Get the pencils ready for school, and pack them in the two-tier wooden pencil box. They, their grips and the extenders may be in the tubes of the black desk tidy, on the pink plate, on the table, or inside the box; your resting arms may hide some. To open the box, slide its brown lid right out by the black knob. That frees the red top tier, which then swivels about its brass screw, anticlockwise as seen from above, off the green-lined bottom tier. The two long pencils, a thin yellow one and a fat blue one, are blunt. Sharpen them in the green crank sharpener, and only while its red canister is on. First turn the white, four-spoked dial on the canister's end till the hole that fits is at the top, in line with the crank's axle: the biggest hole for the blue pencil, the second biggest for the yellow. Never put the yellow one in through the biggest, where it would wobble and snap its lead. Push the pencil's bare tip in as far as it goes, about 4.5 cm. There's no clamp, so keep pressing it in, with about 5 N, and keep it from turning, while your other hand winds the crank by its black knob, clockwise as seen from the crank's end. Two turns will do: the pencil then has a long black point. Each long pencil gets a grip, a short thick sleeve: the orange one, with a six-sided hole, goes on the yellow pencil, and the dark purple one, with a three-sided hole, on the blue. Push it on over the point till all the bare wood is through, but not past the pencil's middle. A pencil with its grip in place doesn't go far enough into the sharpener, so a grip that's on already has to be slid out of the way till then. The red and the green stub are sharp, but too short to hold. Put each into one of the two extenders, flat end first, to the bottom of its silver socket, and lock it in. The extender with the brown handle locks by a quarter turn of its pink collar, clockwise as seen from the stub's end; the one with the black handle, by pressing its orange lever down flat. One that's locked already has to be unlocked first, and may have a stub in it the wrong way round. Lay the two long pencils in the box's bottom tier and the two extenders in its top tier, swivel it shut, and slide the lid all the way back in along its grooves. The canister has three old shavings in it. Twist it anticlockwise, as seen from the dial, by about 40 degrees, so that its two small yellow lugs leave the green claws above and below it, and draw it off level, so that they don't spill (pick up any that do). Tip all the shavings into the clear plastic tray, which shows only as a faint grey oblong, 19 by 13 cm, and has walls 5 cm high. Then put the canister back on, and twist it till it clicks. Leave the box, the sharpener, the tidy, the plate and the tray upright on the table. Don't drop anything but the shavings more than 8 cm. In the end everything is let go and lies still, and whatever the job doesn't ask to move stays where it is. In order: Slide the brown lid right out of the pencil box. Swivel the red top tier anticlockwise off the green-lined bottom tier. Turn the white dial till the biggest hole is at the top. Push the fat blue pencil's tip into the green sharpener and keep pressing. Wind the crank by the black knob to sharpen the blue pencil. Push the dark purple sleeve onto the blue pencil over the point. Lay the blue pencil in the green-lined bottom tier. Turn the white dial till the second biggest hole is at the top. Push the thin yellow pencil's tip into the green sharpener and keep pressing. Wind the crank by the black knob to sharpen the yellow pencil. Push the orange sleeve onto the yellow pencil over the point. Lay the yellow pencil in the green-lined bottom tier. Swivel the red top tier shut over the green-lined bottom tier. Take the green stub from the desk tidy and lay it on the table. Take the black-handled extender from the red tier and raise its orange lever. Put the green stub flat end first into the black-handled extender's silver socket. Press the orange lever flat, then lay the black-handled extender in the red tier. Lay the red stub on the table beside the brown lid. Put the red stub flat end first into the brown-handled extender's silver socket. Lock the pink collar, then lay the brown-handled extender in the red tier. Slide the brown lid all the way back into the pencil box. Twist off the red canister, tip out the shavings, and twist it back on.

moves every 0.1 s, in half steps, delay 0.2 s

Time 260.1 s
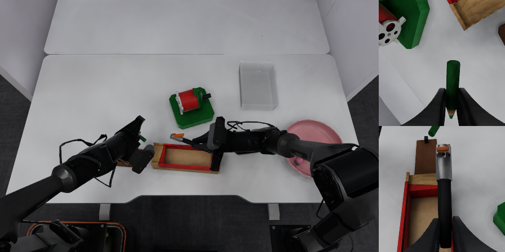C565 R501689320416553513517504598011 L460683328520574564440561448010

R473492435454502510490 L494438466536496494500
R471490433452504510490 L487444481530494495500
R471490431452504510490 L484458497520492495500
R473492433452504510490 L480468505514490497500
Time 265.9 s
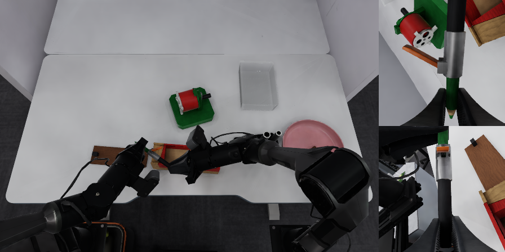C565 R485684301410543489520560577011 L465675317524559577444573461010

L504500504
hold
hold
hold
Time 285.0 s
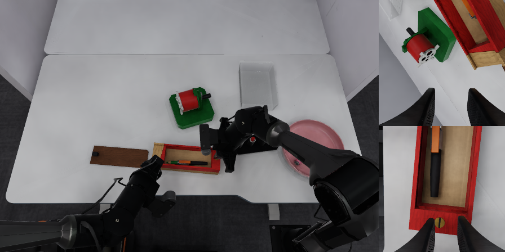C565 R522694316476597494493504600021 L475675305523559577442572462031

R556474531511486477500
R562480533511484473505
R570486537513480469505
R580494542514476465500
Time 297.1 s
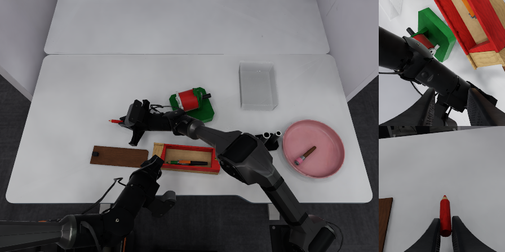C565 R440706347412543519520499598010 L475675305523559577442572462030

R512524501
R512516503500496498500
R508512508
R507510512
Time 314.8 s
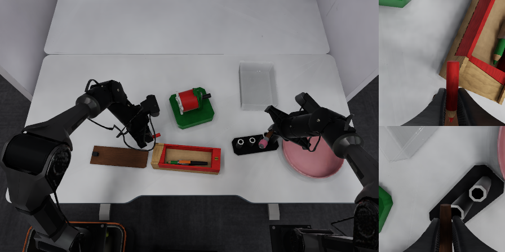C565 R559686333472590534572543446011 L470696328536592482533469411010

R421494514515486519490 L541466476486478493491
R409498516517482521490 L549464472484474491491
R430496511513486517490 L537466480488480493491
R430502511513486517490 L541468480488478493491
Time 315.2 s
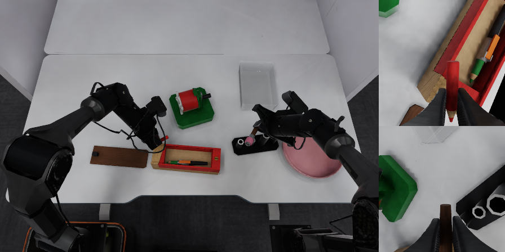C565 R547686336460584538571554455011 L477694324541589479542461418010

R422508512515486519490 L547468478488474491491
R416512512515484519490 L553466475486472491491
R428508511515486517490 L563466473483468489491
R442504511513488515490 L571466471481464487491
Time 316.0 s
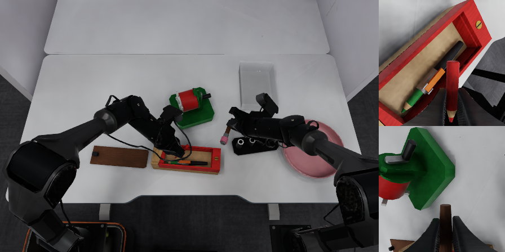C565 R530690339445573541566568469011 L494691314553581477559445441010

R490492496 L557472479485470489491
R490492496 L565472477483466487491
R490492496 L553474483487474489491
R492492496 L553474487487474489491
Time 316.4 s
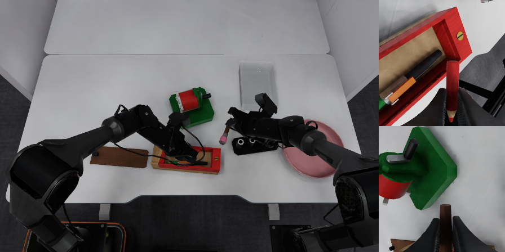C565 R530690339445572542566568469011 L504690309560577479566438457010

R494494496 L552474492489474488491
R496494498 L552476492489476488491
R498494500 L544478504490480490491
R498494500 L537480516494486492491
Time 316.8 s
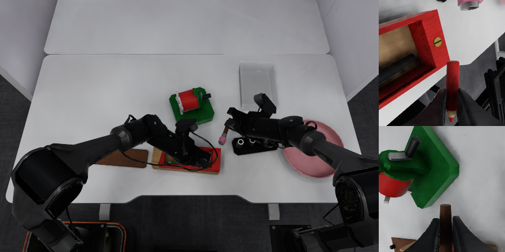C565 R529690339444572541566569470011 L513689305565574482568433471010

R500496500 L529484523496490494491
L527482523498492494491
L521480521498494494491
L517480521500496494491
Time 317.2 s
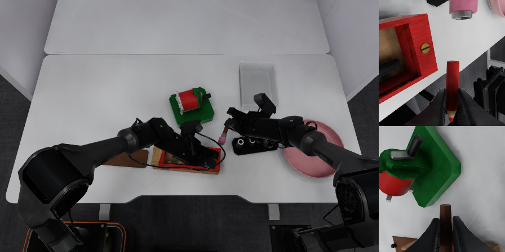C565 R529689339444571541566569470011 L517690306567572483569431478010

L515480523502496496491
L513480525
L511480525
L509480522
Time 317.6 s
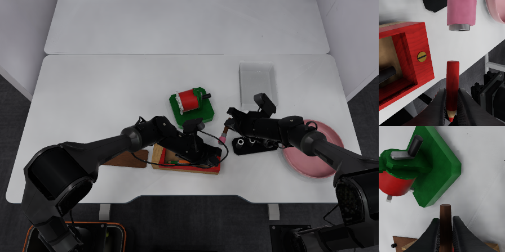C565 R529689339444571542566569470011 L519690308568572484569430480010

L505482518
L503482514
L503482512
L503480512
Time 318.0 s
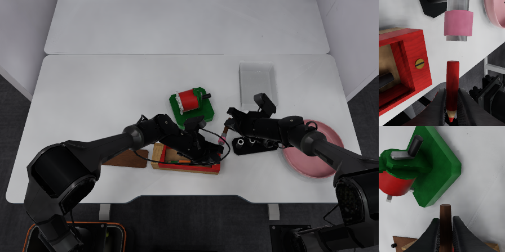C565 R529689339444571541566569470011 L520690309568572485569430480010

L503480514
L500484510
L500488504
L498492502
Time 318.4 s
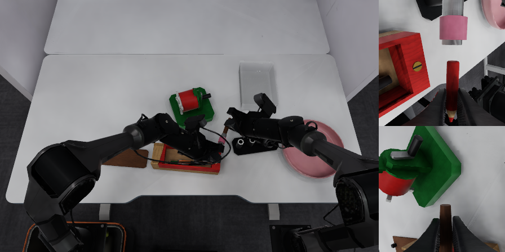C565 R529689339444571541566569470011 L520689310569571485568430479010

L500492500
L500494500
L500494500
L500496500
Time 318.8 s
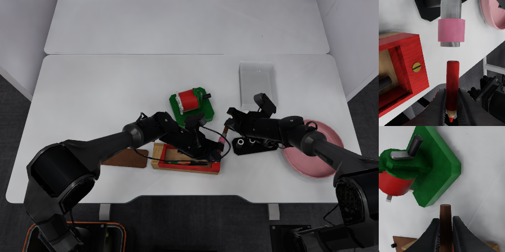C565 R529689339444571541566569470011 L520688310569571485568430480010

hold
hold
hold
hold
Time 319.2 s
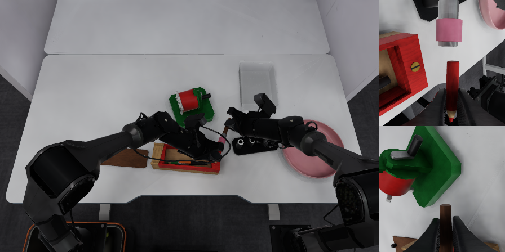C565 R529689339444571541566569470011 L520688310569571485568430480010

L500502502
L498502502500498498491
L496504502
L496504502502496500491
L496506500
L498506500
L498506502
L498504502
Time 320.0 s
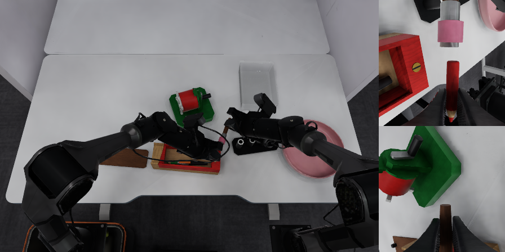C565 R529689339444571541566569470011 L520688311569571486568429480010

L498504502
L500504502
hold
hold
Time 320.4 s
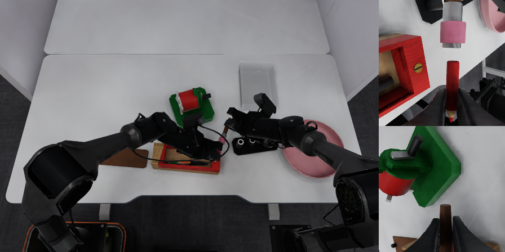C565 R529689339444571541566569470011 L519688311569571487568430480010

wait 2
L500502500
L502504502
L504504504
L504506508498502500491
L507506512
L507504514
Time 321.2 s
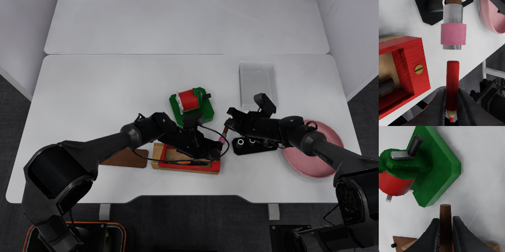C565 R529689339444571541566569470011 L520688311570571487568430480010

L507504514
L507504514
L505504516
L505504516
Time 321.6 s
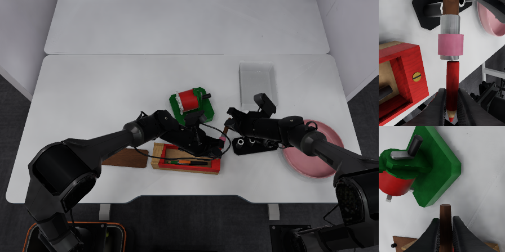C565 R529689339444571542566569470011 L521688313570570487567429479010

L505504518
L503504518
R496498498 L503504516
R494498498 L501504516
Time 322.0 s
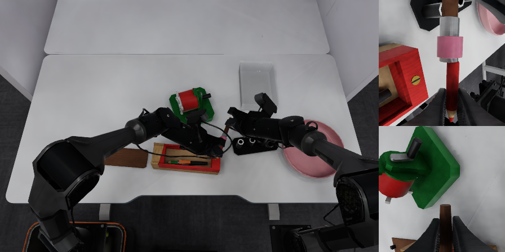C565 R530689339444572542566569470011 L522688314569570485567429479010

R494498498 L501504516
R494498498 L501504516
R496498498 L501504516
R496498498 L501502514
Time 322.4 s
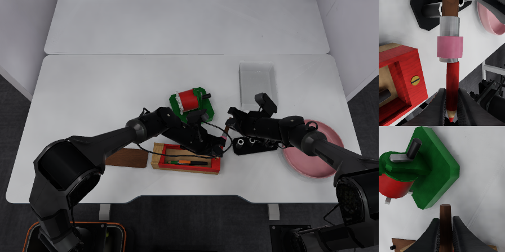C565 R530689339444572542566569470011 L522689314569570484567429479010

R494498498 L501502512
R494498496 L499502512
R494500496 L498502510
R494500496 L498502508
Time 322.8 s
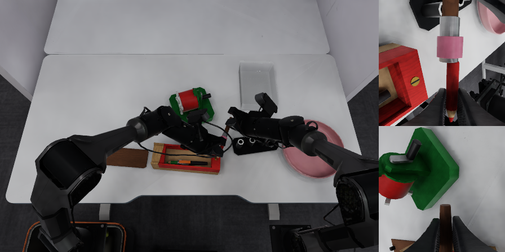C565 R530689340445572543566569470011 L522689314569570484567429479010

R494500496 L498502508
R494500496 L498502508
R494500496 L498502508
R496500496 L498502508
R496500496 L498502506
R496500496 L498500506
R496500496 L498502506
R496500496 L500502506
R496500496 L500502506
R496500496 L498500506
R496500496 L500500504
R496500496 L500500504
R496500496 L500500504
R498500496 L500500504
R498500496 L500500504
R496500496 L498500500
R496500496 L498500496
R498500496 L495500488
R498500496 L493498482
L495496480
R504502502 L497494478
R506502504 L497494476
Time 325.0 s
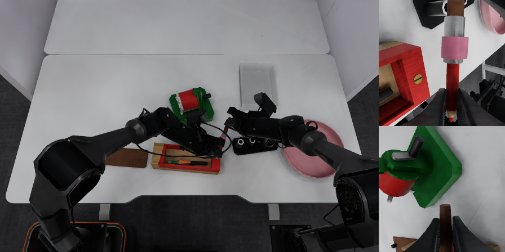C565 R529689339443571541566570471011 L521689313569571485568429481010

R508502504 L495494472
R508504506 L497494474
R510504508 L497494472
R510504508 L498492468498506498491
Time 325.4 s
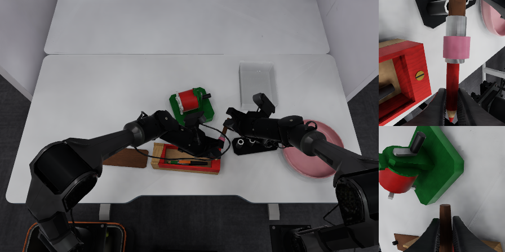C565 R528689338442571541565570471011 L520689313569571487569430482010

R510502506 L498490468498508498491
R510504506 L500488468498510498491
R510504506 L502488468498510498491
R508502506 L502488468498510496491
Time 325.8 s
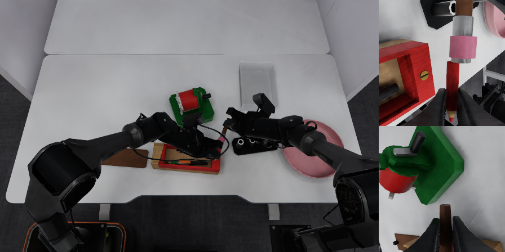C565 R528689338442571541565570471011 L520690313569571488569430482010

R508502506 L502488468498510496491
R508502504 L502486468498510496491
R506502506 L504486468496510498490
R506500506 L505490474496508498490
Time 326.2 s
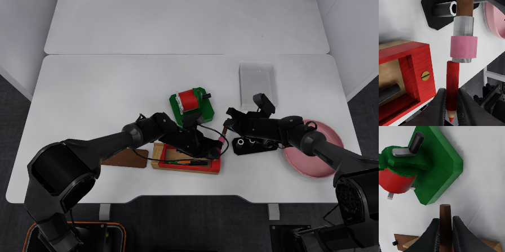C565 R528689338442571540565570470011 L519690313569571490569430481010

R504498508 L505494476496508498490
R504498506 L503498478496508500490
R502498506 L501500484496506500490
R502498504 L502502492
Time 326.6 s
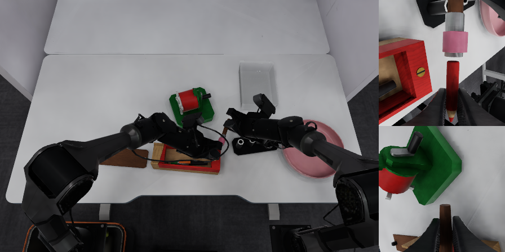C565 R528689338443571541566569470011 L520688311570571488568429480010

L500502496
hold
hold
hold
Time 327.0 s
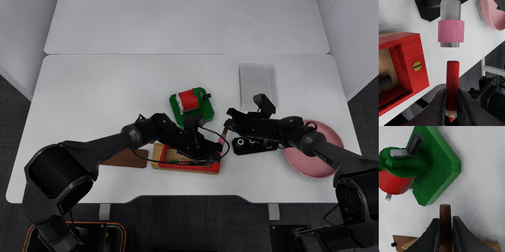C565 R529689338443571541566569470011 L520688310569570486568429480010

hold
L498502504
L498504506502498500490
L497504512
L495506518
L495506522502498498490
L499506524
L501506526
L505502526
L505502522
L505502522
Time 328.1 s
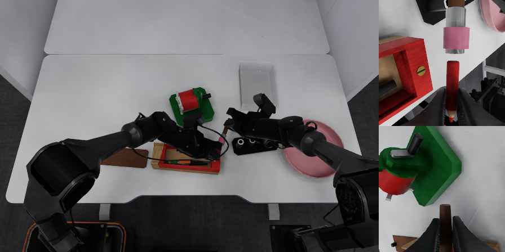C565 R529689339443571541566569470011 L520689312570570486567429479010

L503504522
L501504520
L501504518
L501504518
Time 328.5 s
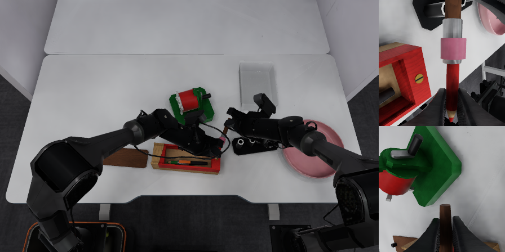C565 R529689339443571541566569470011 L521689314570570486567429478010

L501502516
L499502512
L498502510
L498502510
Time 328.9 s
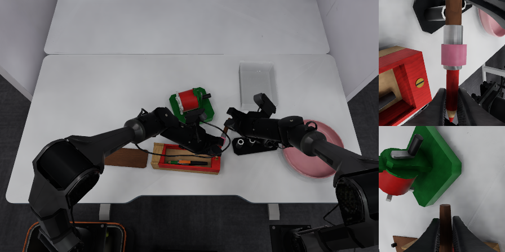C565 R529689339443571541566569470011 L521689315570570486567429479010

L498502510
L498502510
L498502508
L498502506
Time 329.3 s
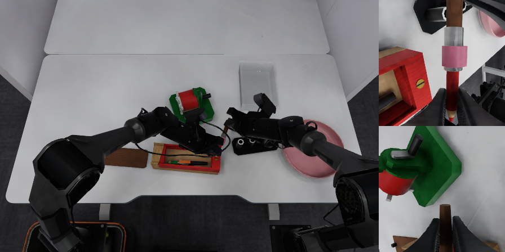C565 R529689339443571541566569470011 L521689315570570486567429479010

L498502506
L498502506
L498502504
L498502504
L498502504
L498502504
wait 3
L500502506
L502500508
L505502514
L505502518
L505500516
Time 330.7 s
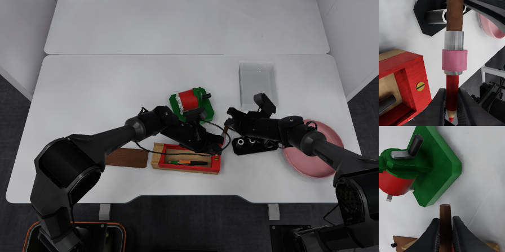C565 R529689339443571541566569471011 L522689316571570486567428479010

L503502512
L503502514
L502500510
L502500508
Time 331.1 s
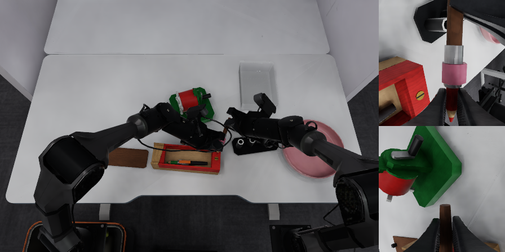C565 R529689339444571542566569470011 L522690319571569486566428480010

L500500506
R498500498 L500500502
L498500498
R496500498 L498500494
